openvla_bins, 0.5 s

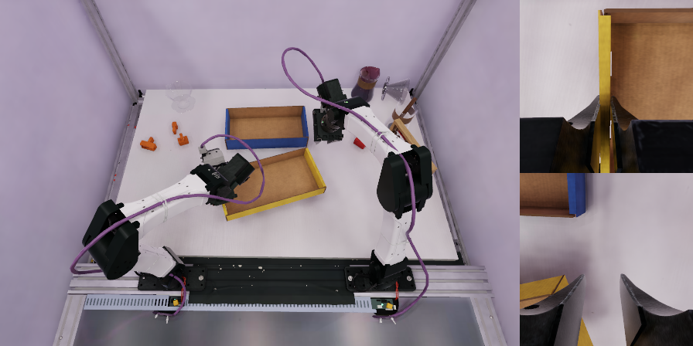R 209 -112 1031, -4 4 100, 100 -4 5, 34. L -122 70 964, -18 -7 98, 95 -27 16, 8. Camera 966, -2 -49 -87

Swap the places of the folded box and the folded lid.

106 87 160 144 129 130 105 105 110 124 135 114 83 0
